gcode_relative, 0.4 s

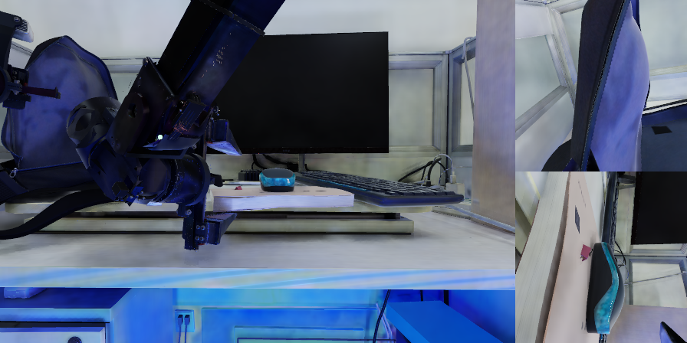R 435 20 95, 86 -49 -13, 11 -7 99, 87. L 509 382 246, 97 23 8, 24 -96 -16, 5. Camera -35 -19 131, 100 1 -4, 0 -100 0

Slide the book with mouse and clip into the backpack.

T1 G91 G1 X0.0 Y0.3 Z-0.5 A0.1 B-0.1 C0.2 S32.3
T2 G91 G1 X0.0 Y0.0 Z0.0 A0.0 B0.0 C0.0 S0.0
